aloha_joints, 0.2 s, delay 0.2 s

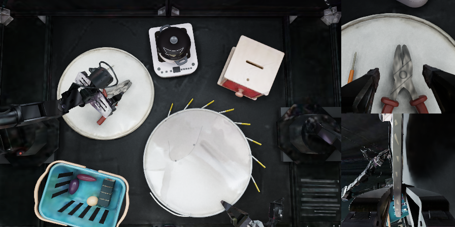R joints 66 29 21 115 -94 60, -206 -162 112, 69 69 -22, -21 -11 -97, 10. L joints 20 -11 61 -85 -14 71, 154 177 76, 43 -52 -74, -77 -64 1, 53. Camera -2 8 857, 9 -2 -100, -1 -100 1
[0.343, -0.188, 1.061, -1.491, -0.237, 1.245, 0.97, 1.154, 0.505, 0.372, 2.012, -1.635, 1.039, 0.18]

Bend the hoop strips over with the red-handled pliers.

[0.310, -0.256, 1.090, -1.449, -0.277, 1.205, 0.98, 1.154, 0.505, 0.372, 2.012, -1.635, 1.039, 0.00]
